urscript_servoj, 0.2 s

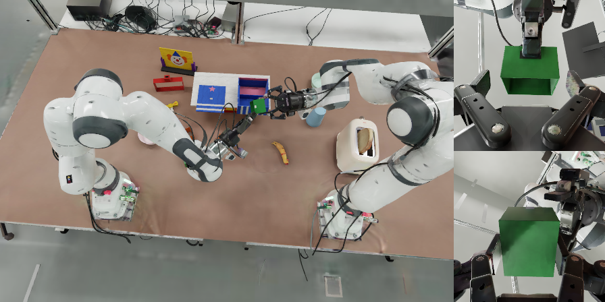R joints 41 0 -19 -147 97 93 3, 305 -112 313, -27 96 1, -84 -23 -49, 54. L joints -73 21 -8 -137 146 88 -51, 275 -83 303, 71 -64 30, 47 11 -87, 85. Camera -292 -4 1190, 40 2 -92, 8 -100 2
servoj([0.7082, 0.0082, -0.3337, -2.5701, 1.6896, 1.6168, 0.0456]) # right
rq_move(92) # right
servoj([-1.2761, 0.3621, -0.1325, -2.3985, 2.5442, 1.5442, -0.8872]) # left
rq_move(1) # left

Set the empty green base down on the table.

rq_move(213) # right
servoj([-1.2645, 0.3605, -0.1254, -2.3700, 2.5556, 1.5993, -0.8645]) # left
